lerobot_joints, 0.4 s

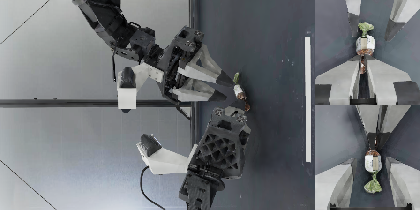R joints -37 28 12 -131 -49 76, 164 -21 41, -37 47 -80, 81 59 -3, 34. L joints 12 27 40 -24 -37 -6, 143 16 16, 41 -74 -52, -76 -60 25, 4. Camera -300 1 232, 99 1 -17, -17 1 -99
{"right_j1.pos": -36.8, "right_j2.pos": 28.4, "right_j3.pos": 12.1, "right_j4.pos": -131.0, "right_j5.pos": -49.1, "right_j6.pos": 76.0, "right_grip.pos": 53, "left_j1.pos": 11.7, "left_j2.pos": 26.8, "left_j3.pos": 39.5, "left_j4.pos": -24.1, "left_j5.pos": -36.8, "left_j6.pos": -6.1, "left_grip.pos": 6}

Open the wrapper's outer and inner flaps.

{"right_j1.pos": -36.8, "right_j2.pos": 28.4, "right_j3.pos": 12.1, "right_j4.pos": -130.9, "right_j5.pos": -49.1, "right_j6.pos": 76.0, "right_grip.pos": 55, "left_j1.pos": 11.0, "left_j2.pos": 27.0, "left_j3.pos": 39.6, "left_j4.pos": -23.9, "left_j5.pos": -37.3, "left_j6.pos": -6.0, "left_grip.pos": 1}
